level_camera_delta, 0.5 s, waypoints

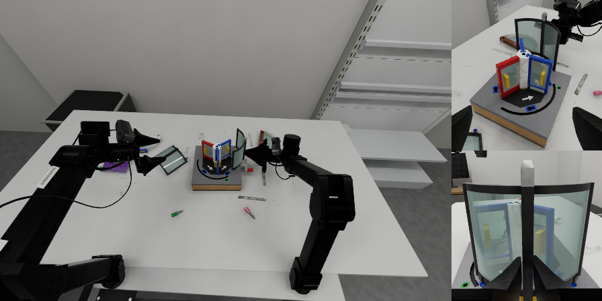R 108 599 490, -99 4 17, 17 3 99, 10. L -207 478 395, 80 40 45, 50 -2 -87, 87. Camera 739, 3 77 64, 100 -3 0

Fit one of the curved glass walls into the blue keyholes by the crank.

R477508495504495502490 L500499499500500500501
